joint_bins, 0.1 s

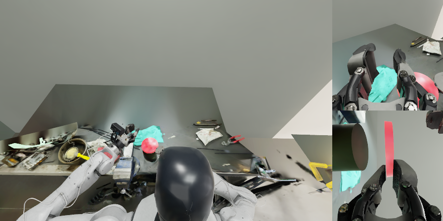R joints -48 -53 31 -125 -129 -16 14, 391 85 164, 54 84 1, 2 -2 100, 11. L joints 134 -5 -141 -132 3 2 3, 454 210 299, 81 -58 5, -58 -81 0, 26. Camera -56 41 1047, 66 -1 -75, 1 -100 2

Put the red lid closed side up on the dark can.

125 128 125 131 123 135 128 0 128 128 128 128 128 128 128 56
